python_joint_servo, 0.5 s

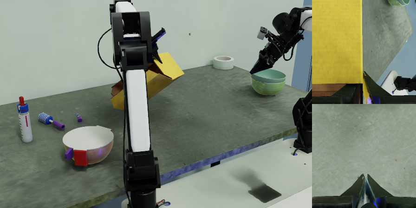R joints -17 55 56 -64 -35 -51, 231 -273 202, 49 42 -76, 67 -75 1, 0. L joints -23 108 111 -68 43 -4, 356 30 251, 0 -74 -67, -46 -60 66, 3. Camera -640 667 592, 78 -49 -38, -53 -85 0
right.servo_j([-0.300, 0.953, 0.969, -1.118, -0.602, -0.898])
right.gripper.move(0.000)
left.servo_j([-0.398, 1.889, 1.930, -1.193, 0.742, -0.065])
left.gripper.move(0.003)

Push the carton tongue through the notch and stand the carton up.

right.servo_j([-0.299, 0.946, 0.961, -1.104, -0.594, -0.867])
left.servo_j([-0.411, 1.689, 1.796, -1.080, 0.628, -0.971])
left.gripper.move(0.000)
